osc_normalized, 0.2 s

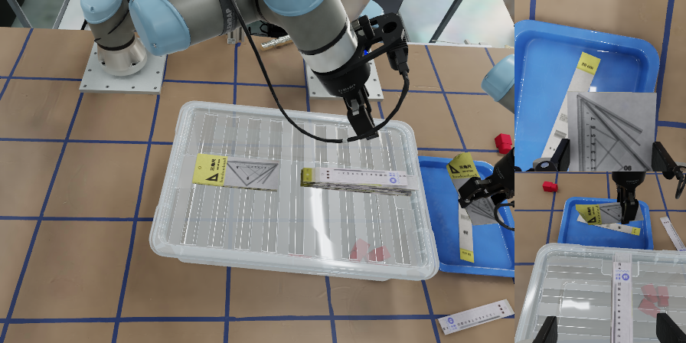R 490 245 366, 1 59 -81, 100 -1 0, 87. L 566 562 162, 5 3 -100, 7 -100 -3, 74. Camera 870 7 830, -49 6 -87, 2 100 6

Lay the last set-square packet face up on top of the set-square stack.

[-0.006, 0.011, -0.002, 0.000, 0.000, 0.000, -1.00, -0.125, -0.240, 0.323, -0.017, -0.009, 0.360, -0.41]
